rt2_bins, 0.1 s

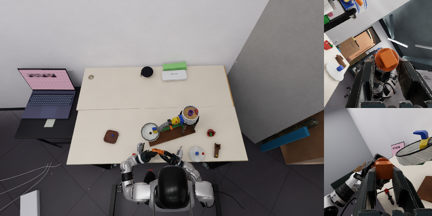R 193 49 169, 48 84 26, 83 -33 -45, 22. L 201 76 168, 24 -87 43, -53 26 81, 30. Camera 20 39 1116, 44 0 -90, -2 -100 -1

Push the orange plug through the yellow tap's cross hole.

0 128 128 128 128 128 128 225 128 128 128 128 128 127 121
